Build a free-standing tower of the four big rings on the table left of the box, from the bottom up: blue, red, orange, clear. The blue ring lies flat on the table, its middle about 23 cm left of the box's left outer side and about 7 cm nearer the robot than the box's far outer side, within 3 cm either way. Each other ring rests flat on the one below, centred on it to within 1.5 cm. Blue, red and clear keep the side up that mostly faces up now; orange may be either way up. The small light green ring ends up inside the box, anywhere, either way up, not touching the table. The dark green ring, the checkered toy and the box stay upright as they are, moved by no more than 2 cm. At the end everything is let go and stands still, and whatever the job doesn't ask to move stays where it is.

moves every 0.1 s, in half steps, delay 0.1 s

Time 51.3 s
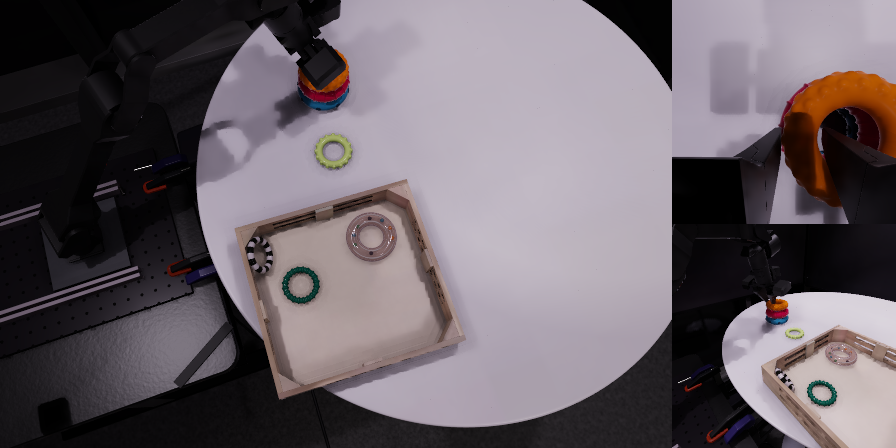C573 R492708389526594520558501419024

R501508502
R501508497
R498508501
R500500500
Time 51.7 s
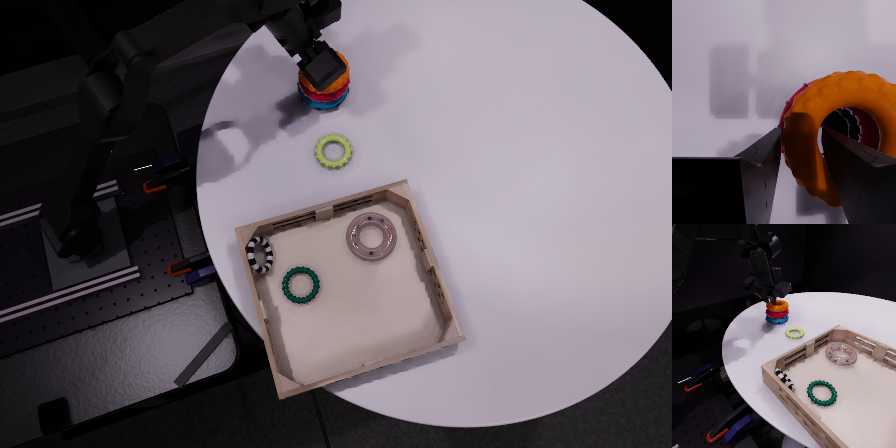C573 R492708390527594521558501419024

R500500500
hold
hold
hold
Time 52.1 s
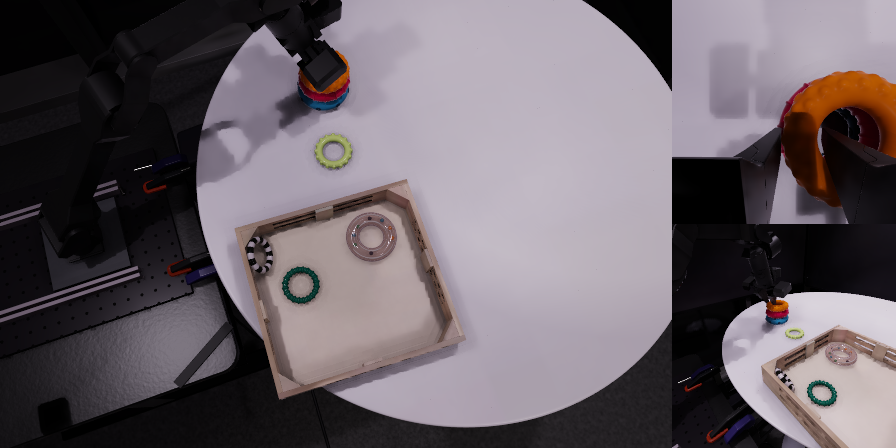C573 R492708390527594520558501419024

R500502500500500500522
R500502500500500500522
R500502500500500500520
hold
hold
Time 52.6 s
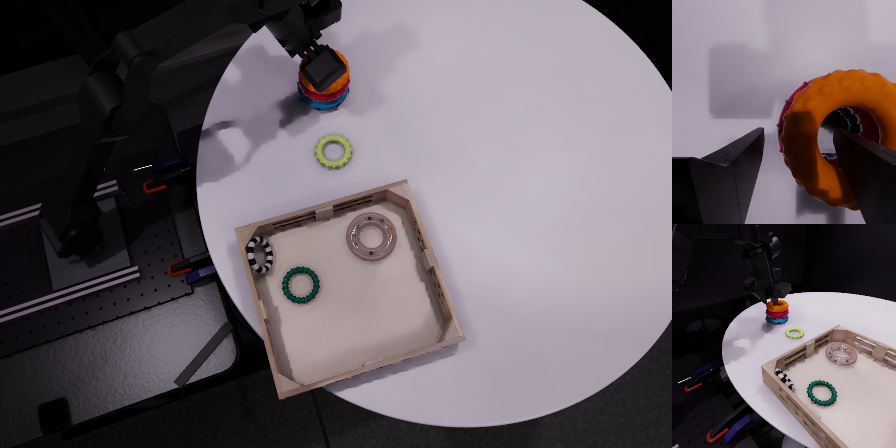C573 R492709390527594520558501419044

hold
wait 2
R497484497503500497500
R494470496504500494500
R494442485508502488500
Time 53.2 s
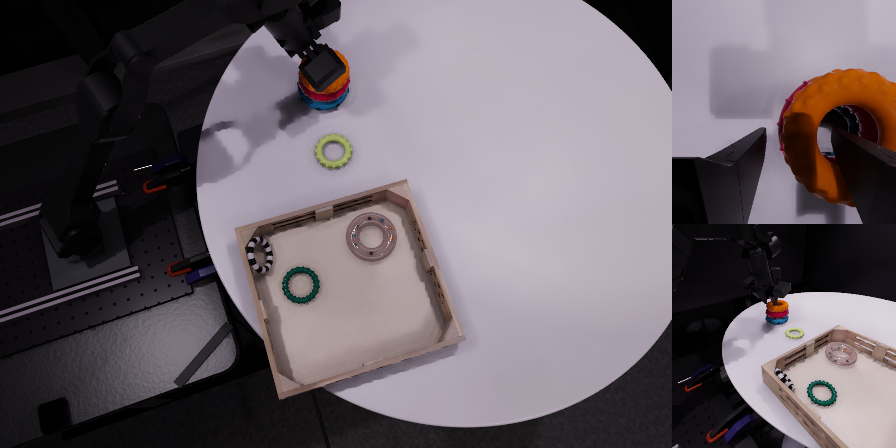C573 R492705389529593522558501419044

R494422470510506487500
R502442432506514493500
R510468399499522503500
R517508383493528514500
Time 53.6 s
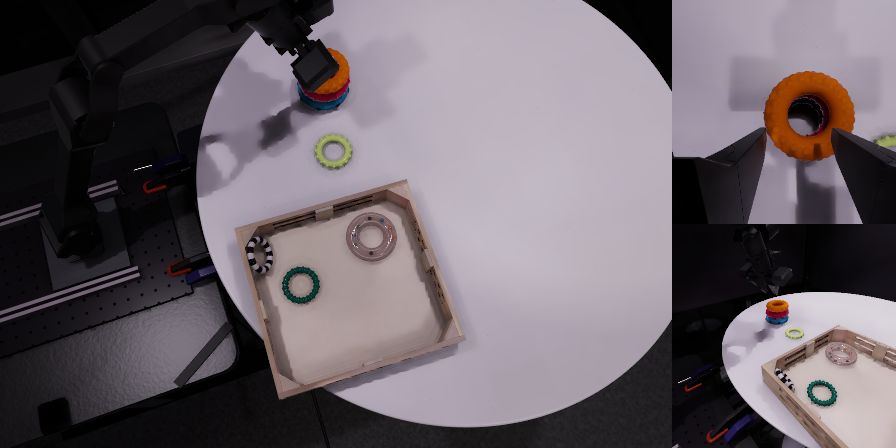C573 R493695374534592521549502413044

R519532384491528519500
R521546388489526522500
R523550387489526522500
R522554407491522519500
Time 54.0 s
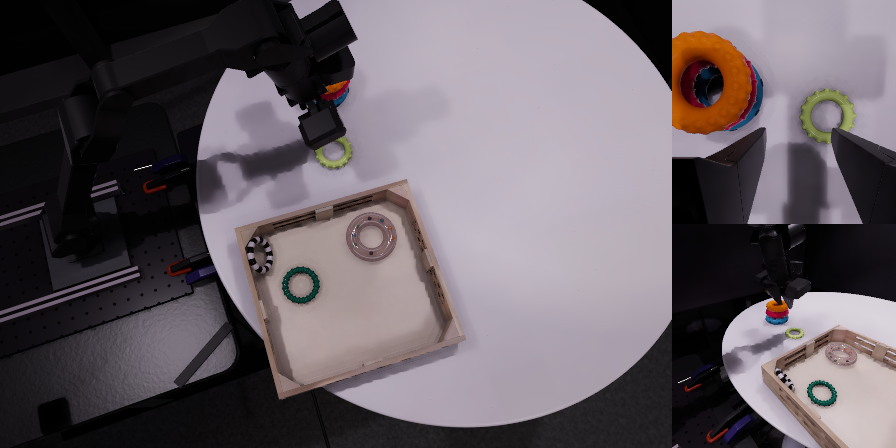C573 R497702354524596510533502406044

R521554424493520516500
R515550462495510509500
R510542487
R505524502
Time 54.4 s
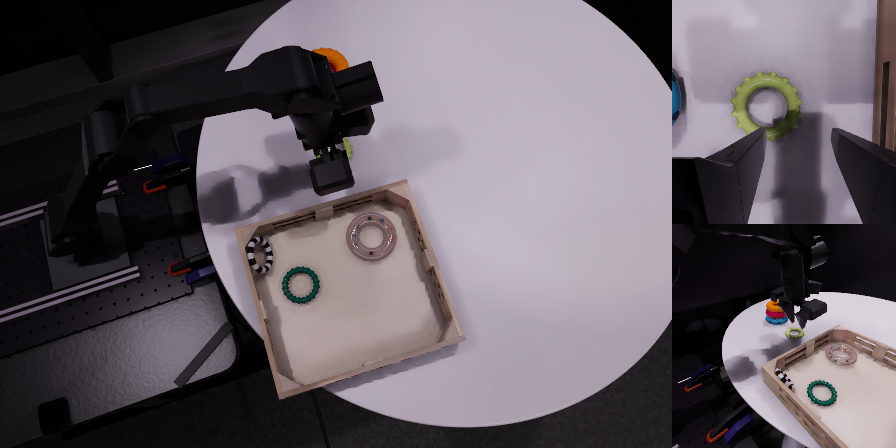C573 R500712344518598504525500403044

R503506501
hold
hold
R507514501
R513532505
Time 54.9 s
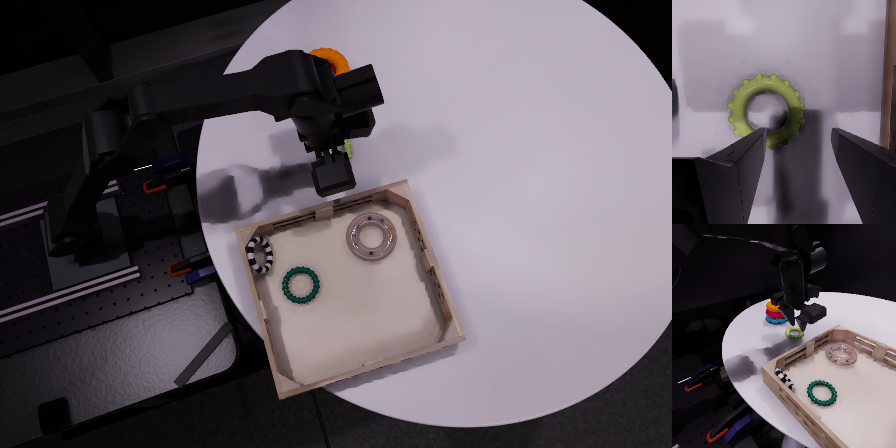C573 R501714344519598504525499403044

R510540504
R508536503
R506528500
R504526500
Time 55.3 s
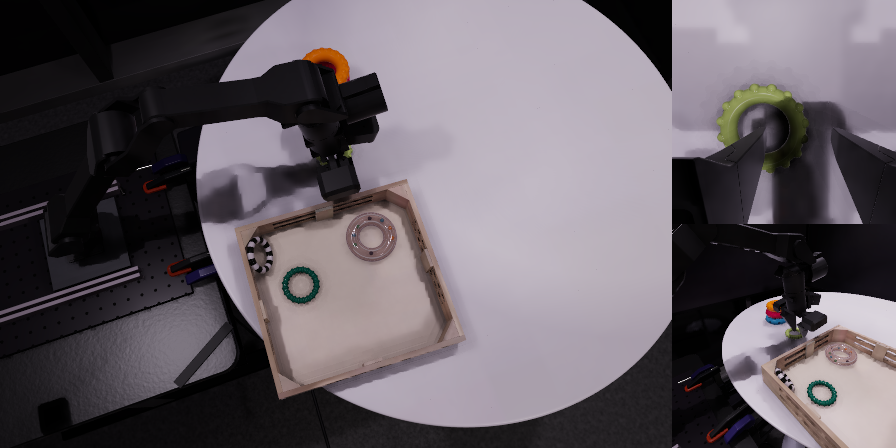C573 R503721345519598504525499403044

R503514501
R501506497
hold
hold
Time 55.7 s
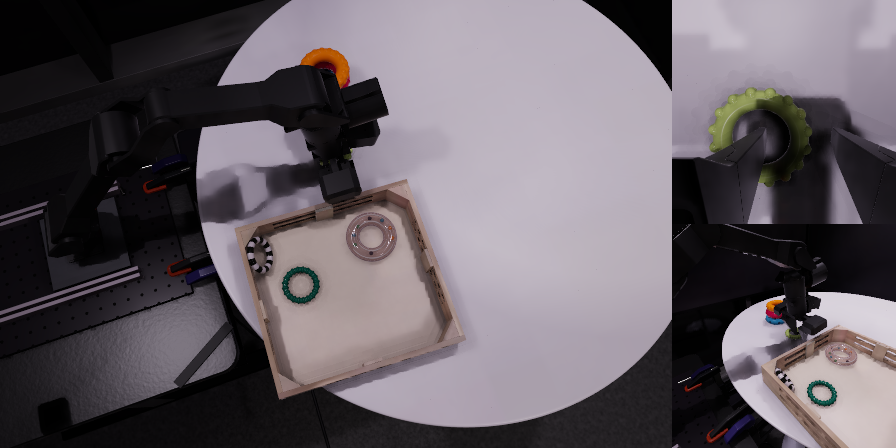C573 R503722345519598504525499403044

R500502500501500502460
R498502501501500502460
R500500500500500500470
R500502500501500502486
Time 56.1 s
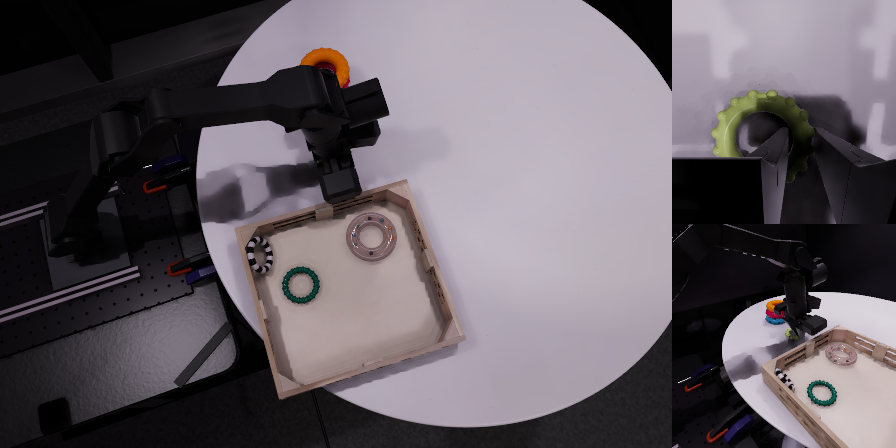C573 R503722345518598505525500403014

R500500500500500500486
R500500500500500500486
R499486498501500497490
R503472497
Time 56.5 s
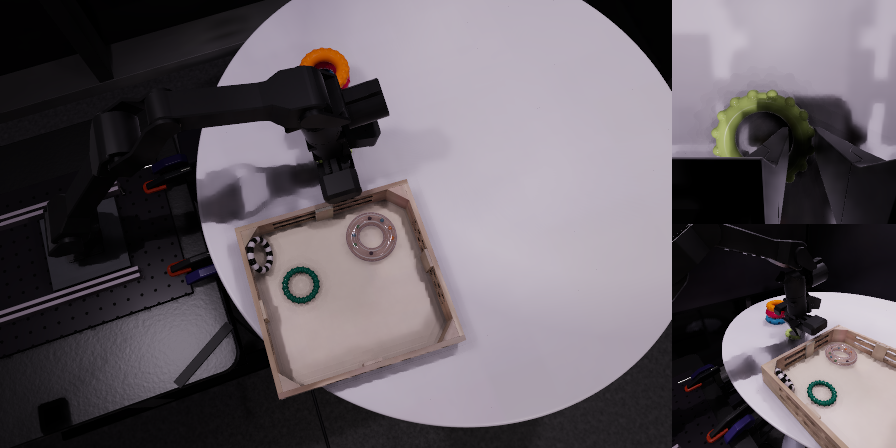C573 R503721345519598505525500403014

R504448490503502492490
R507424484504502488490
R506412456502508484490
R506404430502514484490
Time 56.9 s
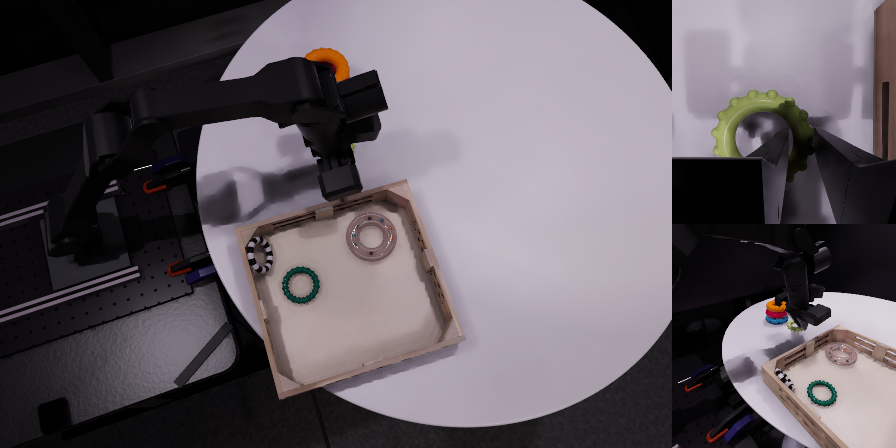C573 R504709341525597506523500403014

R508438397502522488490
R507468380501528493490
R504502373501532497490
R504512373500532500490
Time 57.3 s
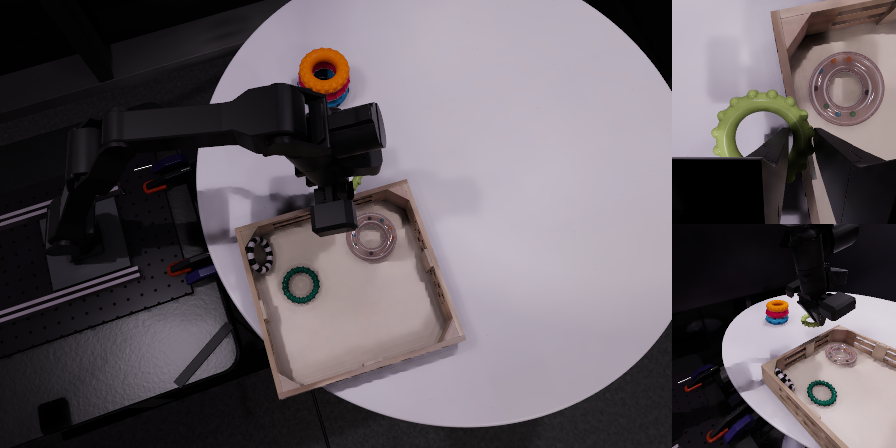C573 R506701315532595501502500400014

R503516371500532500490
R503516371500532500490
R504524373501532502490
R504528373502532504490
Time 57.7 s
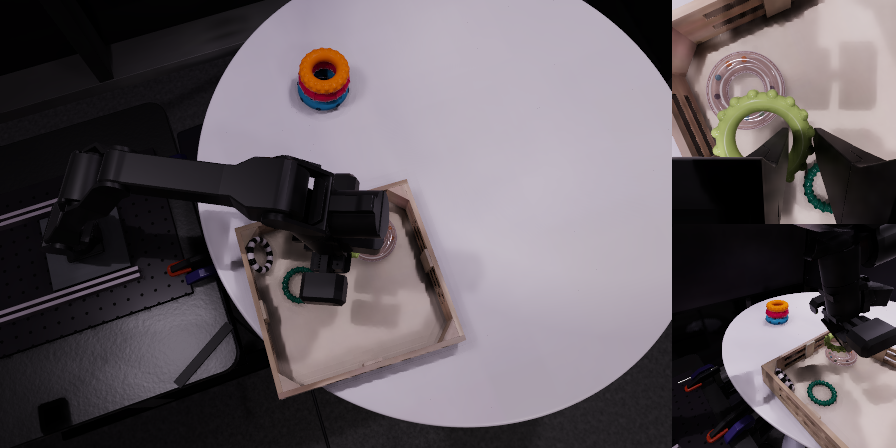C573 R507705289531595494480500402014

R503548397501526508490
R502566419503520514490
R500564459504510516490
R499552483503504514490
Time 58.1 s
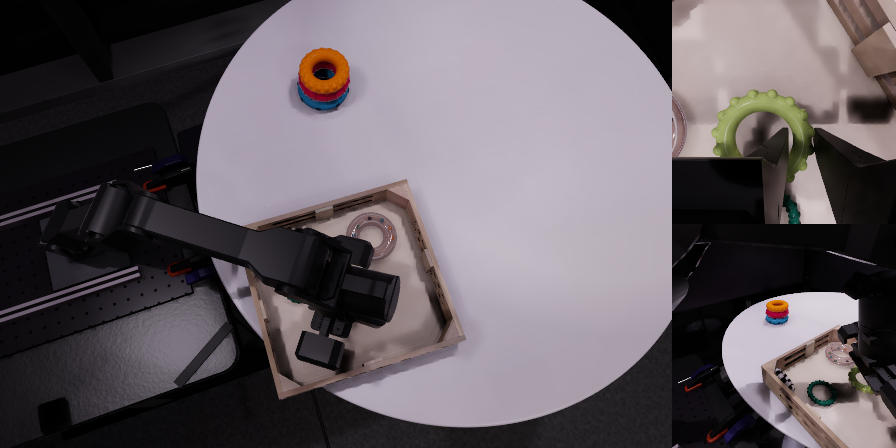C573 R507716276522597492469500405014

R498536496502502510490
R501528502502500506490
R500514500
hold
